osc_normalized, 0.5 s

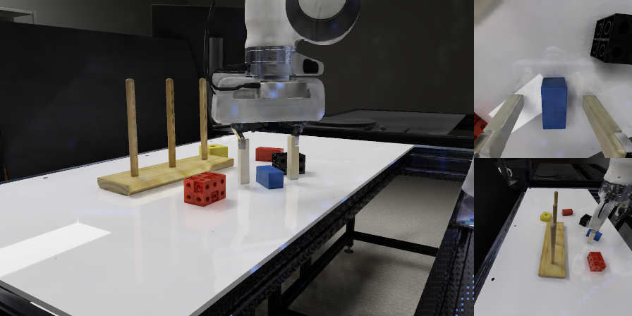R 366 79 18, 0 0 -100, -62 -78 0, 78. Camera 31 704 190, 53 -82 -20, -84 -54 0

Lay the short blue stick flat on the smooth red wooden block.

[0.000, -0.002, 0.002, 0.000, 0.000, 0.000, -1.00]
